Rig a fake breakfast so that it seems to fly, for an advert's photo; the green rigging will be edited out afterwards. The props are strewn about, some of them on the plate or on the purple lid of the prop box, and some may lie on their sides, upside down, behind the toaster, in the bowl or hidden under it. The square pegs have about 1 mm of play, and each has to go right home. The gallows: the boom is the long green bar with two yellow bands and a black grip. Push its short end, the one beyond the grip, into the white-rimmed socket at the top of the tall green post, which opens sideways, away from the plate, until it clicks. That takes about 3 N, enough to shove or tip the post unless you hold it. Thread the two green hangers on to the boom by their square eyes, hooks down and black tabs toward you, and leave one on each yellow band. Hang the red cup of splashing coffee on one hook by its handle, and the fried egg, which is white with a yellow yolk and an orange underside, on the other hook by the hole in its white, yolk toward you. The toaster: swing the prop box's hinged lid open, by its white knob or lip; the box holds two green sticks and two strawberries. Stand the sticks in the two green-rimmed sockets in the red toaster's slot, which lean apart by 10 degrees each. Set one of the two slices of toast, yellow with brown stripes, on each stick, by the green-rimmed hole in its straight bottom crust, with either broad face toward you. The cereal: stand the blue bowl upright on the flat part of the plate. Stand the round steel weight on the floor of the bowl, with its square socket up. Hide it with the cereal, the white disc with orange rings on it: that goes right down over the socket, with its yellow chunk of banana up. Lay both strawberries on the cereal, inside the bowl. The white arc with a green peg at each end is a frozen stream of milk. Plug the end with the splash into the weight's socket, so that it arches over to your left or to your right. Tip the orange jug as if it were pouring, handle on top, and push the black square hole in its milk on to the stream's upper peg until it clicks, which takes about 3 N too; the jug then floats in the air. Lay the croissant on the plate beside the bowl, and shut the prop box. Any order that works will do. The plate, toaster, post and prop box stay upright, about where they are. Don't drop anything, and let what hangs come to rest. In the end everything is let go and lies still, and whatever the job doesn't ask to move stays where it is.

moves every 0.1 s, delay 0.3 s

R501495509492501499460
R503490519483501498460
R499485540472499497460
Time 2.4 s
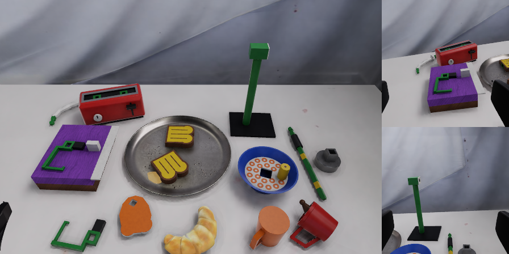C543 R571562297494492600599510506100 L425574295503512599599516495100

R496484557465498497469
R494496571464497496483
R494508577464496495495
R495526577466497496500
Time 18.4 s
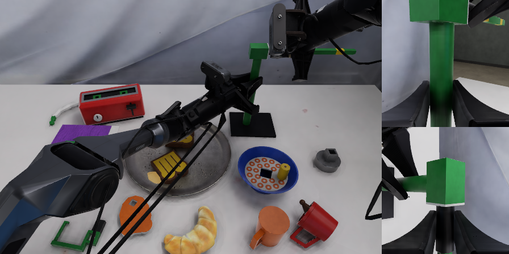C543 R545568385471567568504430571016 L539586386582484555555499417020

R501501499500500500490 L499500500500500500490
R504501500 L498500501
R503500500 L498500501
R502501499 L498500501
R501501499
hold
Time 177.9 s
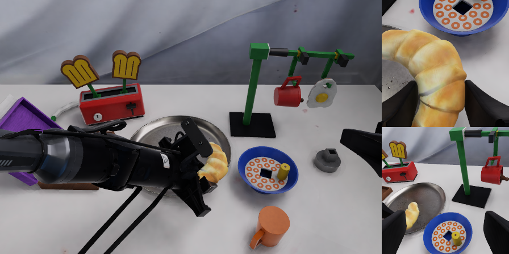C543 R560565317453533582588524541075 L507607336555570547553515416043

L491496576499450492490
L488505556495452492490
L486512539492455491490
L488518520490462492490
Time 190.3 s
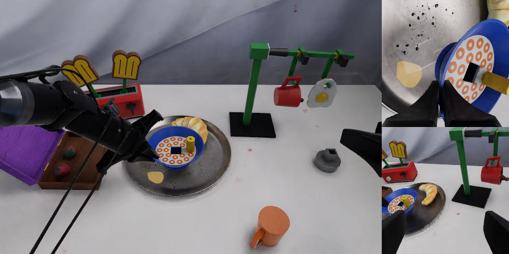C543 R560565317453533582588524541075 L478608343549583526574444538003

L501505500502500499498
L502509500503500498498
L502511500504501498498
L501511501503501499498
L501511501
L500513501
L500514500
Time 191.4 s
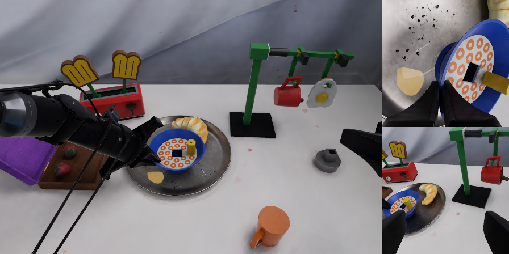C543 R560565317453533582588524541075 L478612343552580530572440535003

L500506498
L500506498
L500505499
L500503499
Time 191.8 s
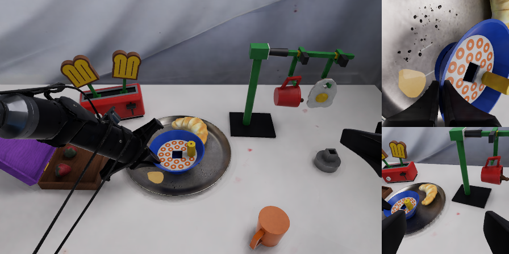C543 R560565317453533582588524541075 L478613343552580530572440535003

hold
hold
L500501500501500500535
L501501499501500500535
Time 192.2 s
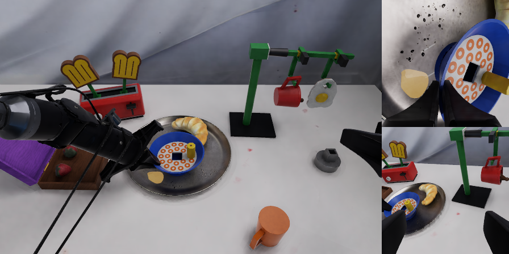C543 R560565317453533582588524541075 L478614343551581529572441535003

L495491496500500500524
L488481492500500500505
L487476491500502500500
L488475490501504501500
L496480490502508503500
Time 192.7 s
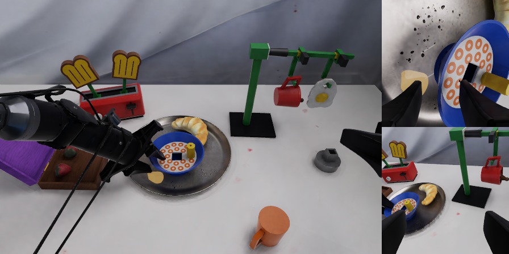C543 R560565317453533582588524541075 L477612343551580531572440535036

L502484491504511504500
L510485496508519509500
L517481501513526512500
L524479503518533517500
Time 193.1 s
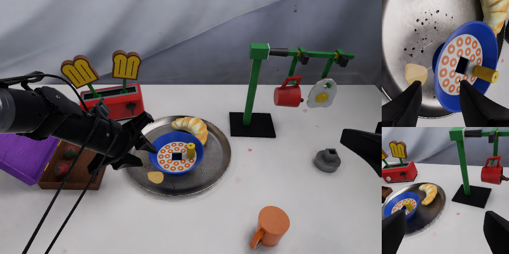C543 R560565317453533582588524541075 L474606342551580531574441531036

L527482504520537520500
L528488506521538522500
L527494507522537523500
L527500508522537522500
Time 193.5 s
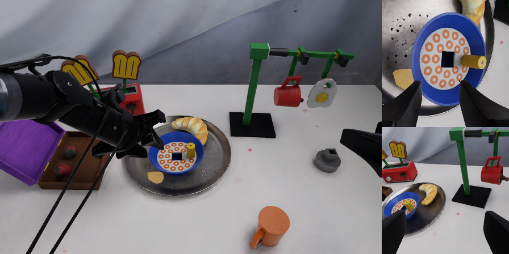C543 R560565317453533582588524541075 L481600343547583530588452495036

L528503509523537522500
L526503509521532519500
L523502509518526515500
L514499508512516509500
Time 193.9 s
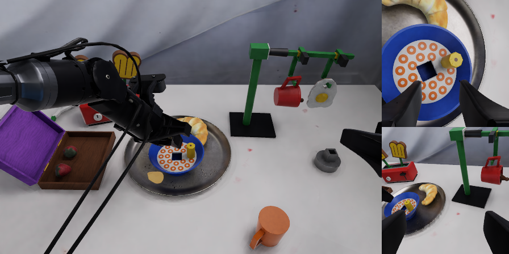C543 R560565317453533582588524541075 L490600345540586531584480449036

L507497506507508504500
L503497504504503502500
L502496504503501501500
L502496504
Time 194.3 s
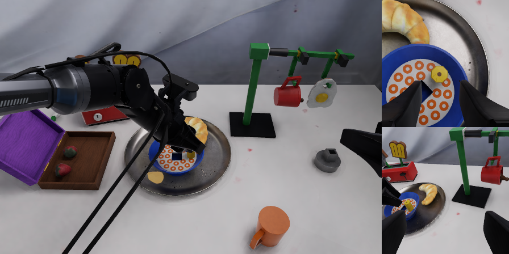C543 R560565317453533582588524541075 L495601347536587534571497430036

L502496504
L502497503
L501499502
hold
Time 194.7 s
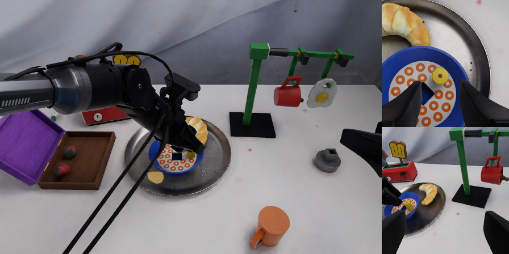C543 R560565317453533582588524541075 L495601347536587535570499429036

hold
hold
hold
L503509502
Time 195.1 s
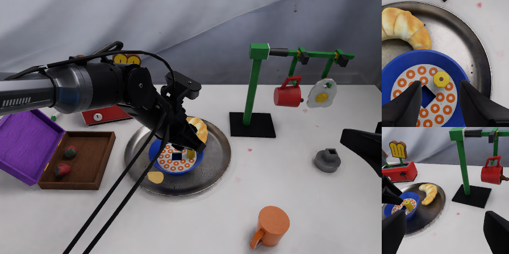C543 R560565317453533582588524541075 L496600348536586536570500429036

L505516504500499500500
L506519504500498500500
L505516503
L503513503
L502511502
L502510502
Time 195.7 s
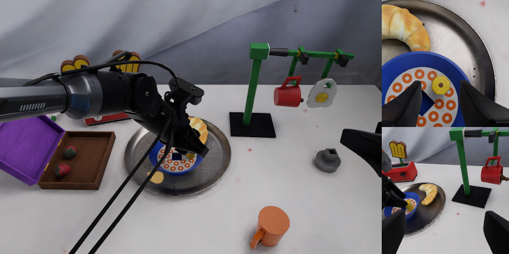C543 R560565317453533582588524541075 L498606349536586536572500430036

L502509501
L502509501
L502509501
L502508501
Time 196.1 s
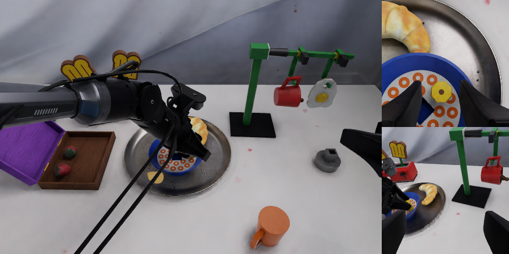C543 R560565317453533582588524541075 L498609350535586537572500431036

L501505501
L501502500
hold
hold
